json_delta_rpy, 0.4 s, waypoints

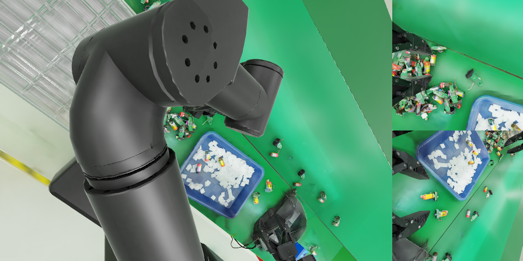R 230 -292 95, 37 53 -76, 82 -57 0, 75. L 278 297 75, 0 0 -100, -88 -48 0, 50. Camera 127 495 758, 13 -40 -91, 73 -58 36

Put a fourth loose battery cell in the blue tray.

{"right": {"position": {"x": -0.1, "y": -0.3, "z": -0.2}}, "left": {"position": {"x": 4.0, "y": -10.9, "z": -46.8}, "rotation": {"roll": 0.2, "pitch": 0.1, "yaw": 0.0}, "grip": 0.47}}
